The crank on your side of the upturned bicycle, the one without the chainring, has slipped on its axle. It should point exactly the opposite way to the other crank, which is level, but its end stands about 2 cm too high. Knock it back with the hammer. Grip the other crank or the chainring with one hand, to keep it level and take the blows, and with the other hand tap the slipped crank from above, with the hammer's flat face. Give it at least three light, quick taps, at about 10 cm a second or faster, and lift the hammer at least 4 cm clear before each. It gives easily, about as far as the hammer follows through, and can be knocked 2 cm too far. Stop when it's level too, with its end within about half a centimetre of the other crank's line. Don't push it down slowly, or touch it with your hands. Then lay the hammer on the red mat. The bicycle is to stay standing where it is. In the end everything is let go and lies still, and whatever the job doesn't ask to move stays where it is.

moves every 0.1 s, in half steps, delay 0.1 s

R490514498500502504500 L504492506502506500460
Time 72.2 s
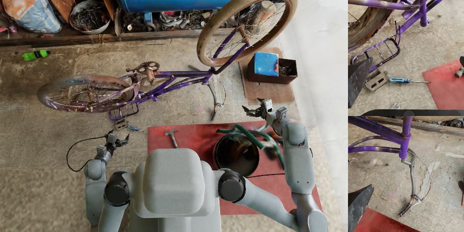C573 R598743346469561573592499540102e623706201 L412778312529558576594495468102e412735165

R482528493500506506500 L510486510504510498460
R469546487498508510500 L511476519508516498460
R459554484497508512500e497476484 L513470523510520498467e443490519
R453558482495506512500e499466488 L511468525510520500479e437488525
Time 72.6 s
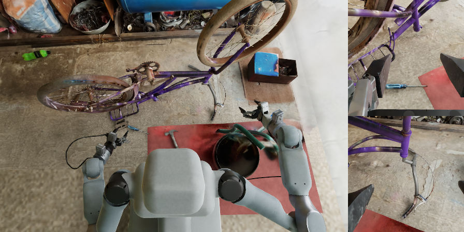C573 R595749345470559575593504535102e622706199 L414774314537554575591495459056e407735167

R453566476494506510500 L513472523508520500489
R453562480496506510500 L515468525508520500500
R451560478494506510500 L513464527510522500500
R451558478494506510500 L515462529510522502500
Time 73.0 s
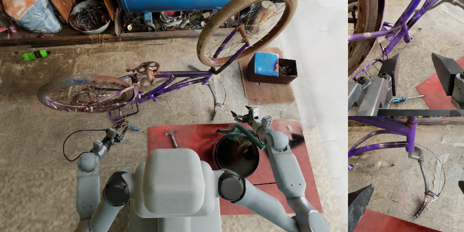C573 R586761341469559575595511530102e622702197 L418768319548550572584498445041e396734173

R449556478496506510500e504488504 L513462531510520504500
R449556476494506508500e506486508 L517458531510520504500
R447558474492504508500 L517458533510520504500
R447554476494504508500 L518454535512520507500
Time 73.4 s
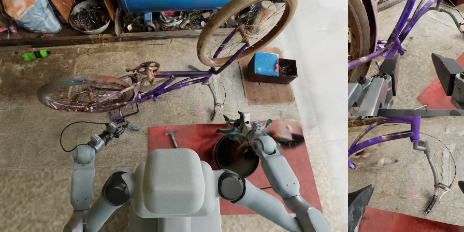C573 R577771338470560574595517525102e622701198 L421760324558547567574504433041e386735181

R449556476494504506500 L518454535512520507500
R445554475494502506500 L520452535510520508500
R445552477494502506500 L520450537508520508500
R447552478494502504500 L522448539508518510500
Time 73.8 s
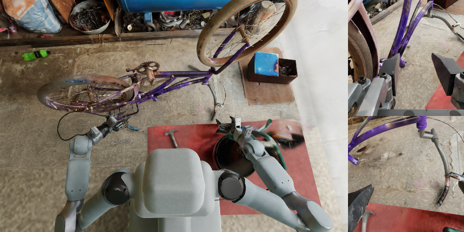C573 R567782333470562573595521521102e625700203 L425751331565545561564513424041e376734193

R447550476494502504500 L520448541507516514500
R445550475492500504500 L522446541507516514500
R445552475492500504500 L522446541507514516500
R447550478494500502500 L518448543505512518500
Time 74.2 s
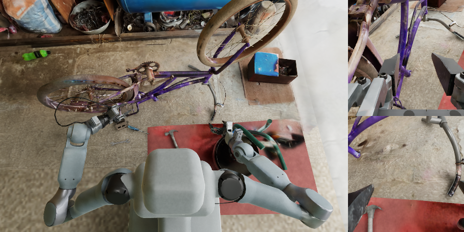C573 R558792329470564571595524518102e629698217 L430740339567549556553522418041e365727207

R447552474492500502500 L518448543503512518500
R447552474492498500500 L516450545501510520500
R449554472492496498500 L514450547499508520500
R448564464490494496500 L510452546499506522500
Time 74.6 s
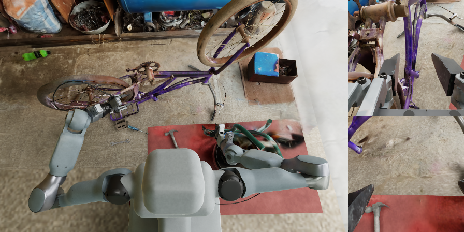C573 R548801327470566570595526516102e631691251 L434730347564557552542530414041e356712223

R448562466490496498500 L504458548499504522500
R447554472492496498500e469554575 L502468542497502518500
R449552476492498498500e469560561 L498476538497500516500
R449550478494498498500 L496480536495500516500
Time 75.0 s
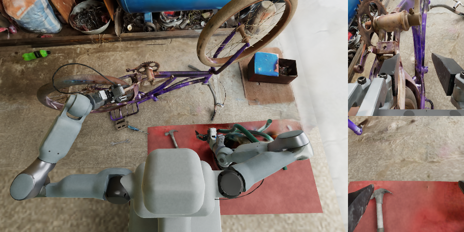C573 R538812321471570565596524517102e623696277 L436722356557566549536534413041e352690237

R447550480494496496500 L496480536495500516500
R447552478494496494500 L494480540495500518500
R447550480494496496500 L492482542493500518500
R447550480494494496500 L490486544493498518500
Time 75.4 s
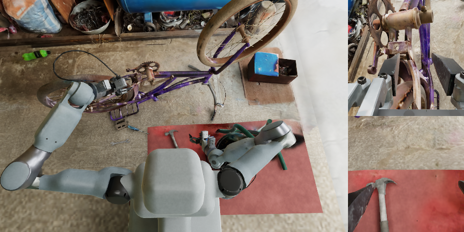C573 R527822317472574561596521518102e613707291 L436718363549574546531534411041e355673247

R451550484496496494500 L488490544493498516500
R451548484496496492500 L488496542491498516500
R451550480496494492500 L484498543491496518500
R453552482496492492500 L482502541489496518500
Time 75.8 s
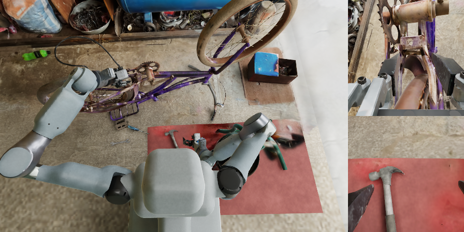C573 R517832313474577558596518520102e597716304 L434717372539582542528533410041e362659257

R453552486493490488500 L482506539489496518500e552434550
R472530495496494492500 L489504526494498510500e539450528
R488506499 L492502510
R504502500 L494500504
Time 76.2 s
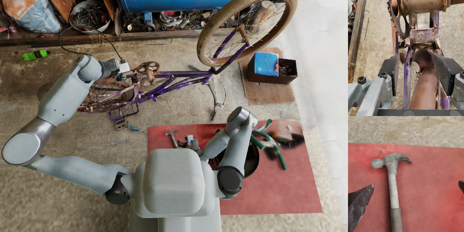C573 R510839311476581554596513524102e581720313 L432718378530588538526530408041e370649265

hold
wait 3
R490510498494496498500 L496502508496498506500
R480520497488494495500 L489504516491498512500
R464524502484492493500 L483506527489496516500
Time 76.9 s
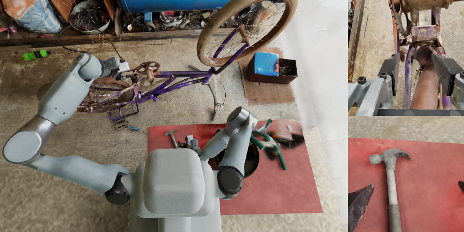C573 R509842310477583550596512525102e580720313 L432718379528589536526529408041e372646267

R454530504480488491500e479496511 L476508537485494519500
R450532508480488491500e467492517 L474512539483492521500e583450562
R452532510480490491500 L474512543485492521500e587456562
R467516511490494496500 L477508527491496514500
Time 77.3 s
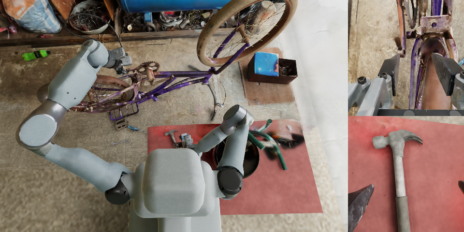C573 R502849308480592534595509531102e575719316 L429720386515595526526522406041e385639277

R473514513492494498500e455484520 L483514523494496510500
R476524503488492495500e447484522 L485520521494496510500
R475520513492492494500 L489522522493498512500
R490514510496498496500 L489512514496498508500e539490522
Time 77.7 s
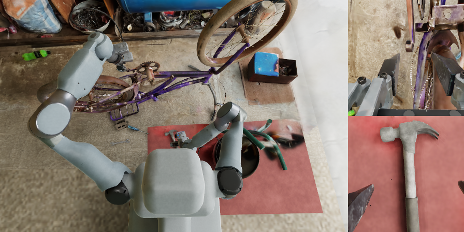C573 R496853309481595526593509535102e567717319 L427723390506597521526519405041e394636285

R488510507498498500500 L496512510e530488511
R490516502e474498507 L492514508
R490516504e468498509 L494516506
R494512508500498498500 L498516502
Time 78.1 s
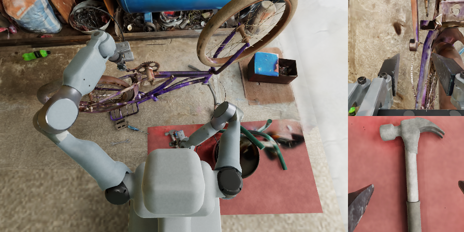C573 R494856309482595523593509535102e563718320 L426725392504598520526519405041e398635287

R498510508 L500512502
R494510504 L500512502e514496505
R494512500498500500500 L500514502e516494507
R494510500 L496510504
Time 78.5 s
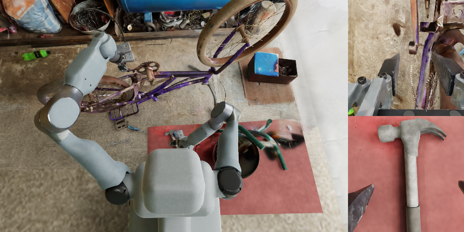C573 R494859310483596523593508536102e560719320 L426728393504598520526518405041e399635288

R494504504 L498506502
R496500500e490494504
Re492494504
hold
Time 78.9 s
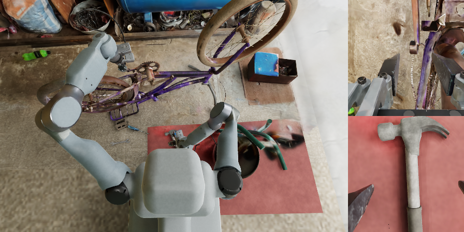C573 R493860310483596523593508536102e559719320 L426729393504598520526519405041e400635289

hold
hold
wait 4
R494516506498498500460 L502514504498500500493
R488530509498498500460 L504528506498500500493
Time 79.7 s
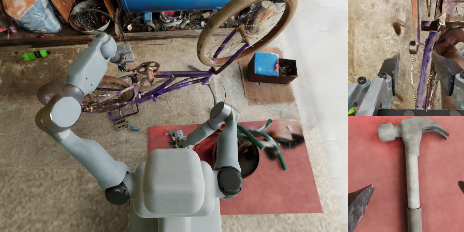C573 R493860311483596522593509536097e559719320 L426729393504598520526518405040e400635289

R490524510500500500460 L502524506500500500495
R492522504500502500474 L502518506
R492524504500500500486 L504516506
R494524504500500500494 L504518504
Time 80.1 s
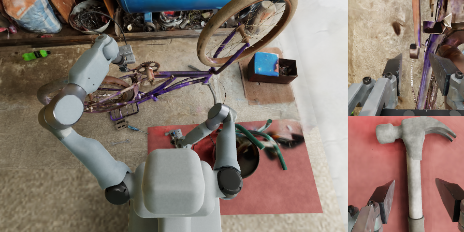C573 R491864312482596522593509536051e556722320 L426734394503598520526518405034e401637291

R500520506 L504514504e512498507
R500516506 L504510504e514496507
R500514504 L496508504
R498514502 L498508504
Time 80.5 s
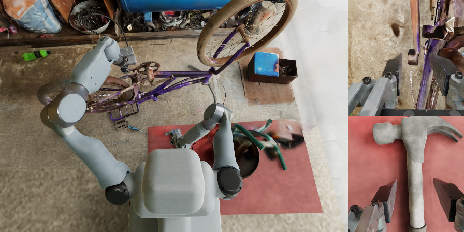C573 R490868313483596522593509536047e551722320 L427737395504598520526518405034e402638293

R498514502 L500510504
R498512502 L500508504
R500508502 L500504504
R502504500
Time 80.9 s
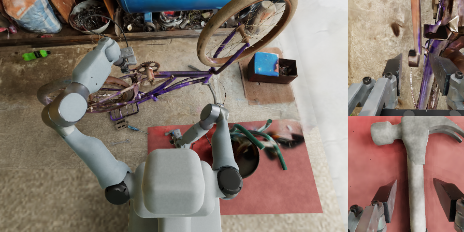C573 R489870314483596522593509536047e547722320 L426739395504598519526518405034e402638293

hold
hold
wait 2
R500502498500500500460 L502498500500500500466
R500502500500500500460 L502498500500500500466
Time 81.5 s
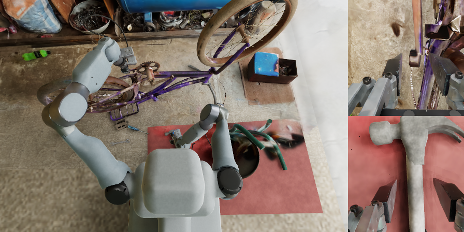C573 R490870314483596522593509536042e547722320 L426739396504598520526518405029e402638294

R500500500500500500465 L502498500500500500477
R500500500500500500482 L500498500500500500483
R500500500500500500482 L500500500500500500483
R500500500500500500482 L500500500500500500483
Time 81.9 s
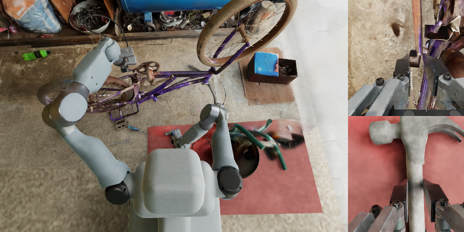C573 R490870314483596522593509536019e547721321 L426739396504598520526518405018e402638294

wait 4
R502472502496498498490
R506444506492496494490
R505404520490496492490
R501380530488494491490e561406517
R501372532490492494490e574408509
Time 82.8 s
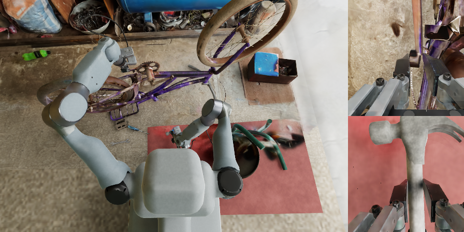C573 R493858314489598514592505538019e549710323 L426739396504598520526518405018e402638294

R499372532494494494490
R499372530498492494490
R503374532500490494490e558424491
R508376536502488492490e569436483
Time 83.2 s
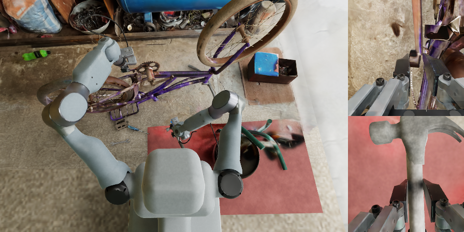C573 R495835318495600508590501543019e559691324 L426739396504598520526518405018e402638294

R502376536504488494490
R498374536508486494490
R506374540512484493490e537428478
R508376542514482493490e543436472
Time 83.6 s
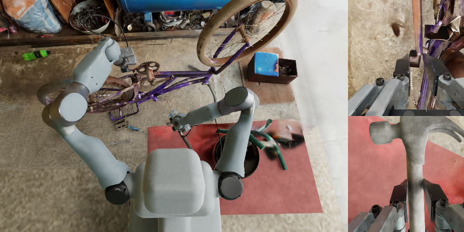C573 R498811324501599510586494551019e568676321 L426739396504598520526518405018e402638294

R504378542516482495490
R504376544522480493490
R508376546524480493490
R508378546528478493490
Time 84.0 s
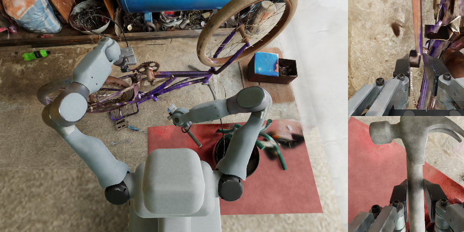C573 R501788331505598521578482561019e574662314 L426739396504598520526518405018e402638294

R510378550532476493490
R508384546532476493490
R508388546534476494490e511418440
R508396546534476492490e503418438
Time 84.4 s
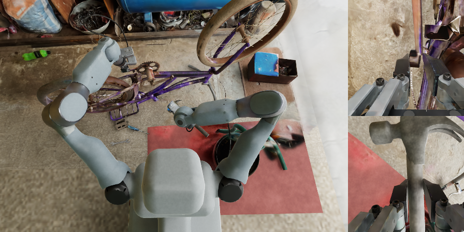C573 R503767339505591541566466567019e579648305 L426739396504598520526518405018e402638294

R512400547536478492490
R510408542534480492490
R508414540534480494490e505444442
R506418542536480494490e495442440
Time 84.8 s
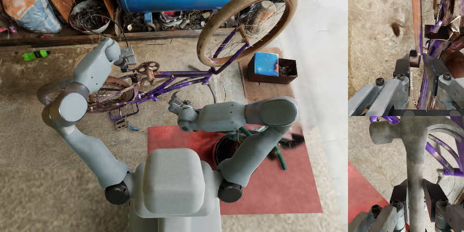C573 R505749347501579561552447567019e581636295 L426739396504598520526518405018e402638294

R510418542536480492490
R508424540536480492490
R506428538536482492490e496466456
R506432540536482492490e484462459
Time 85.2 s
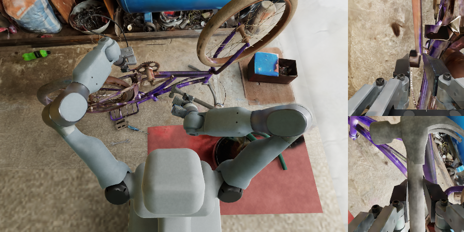C573 R507736355495562578539429559019e582629286 L426739396504598520526518405018e402638294

R506430542536482492490
R508436540536484492490
R506436540538484494490
R504442542536484494490e488492495
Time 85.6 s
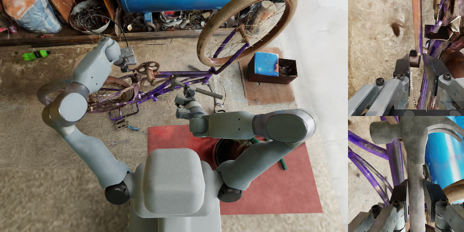C573 R507724362486542590527414544019e580625281 L426739396504598520526518405018e402638294

R504446542536486492490e484492501
R504446546539486490490
R502448548536486492490
R502456548536488492490
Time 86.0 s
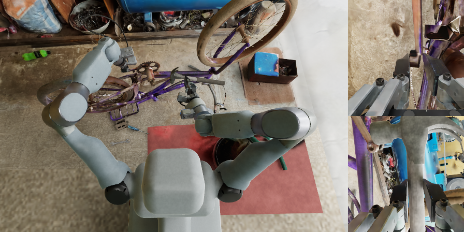C573 R507715370477520595517404524019e578625283 L426739396504598520526518405018e402638294

R502458550538488492490
R500472540528490493490
R503482528518496495490
R497480520516496497490e507518518
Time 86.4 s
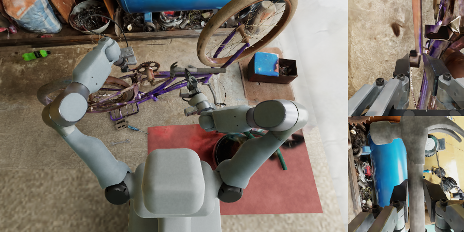C573 R507710378470502595510401505019e575628289 L426739396504598520526518405018e402638294

R495478518516496499490e511520517
R499480518514498501490
R497478518514496499490
R497480514512496499490
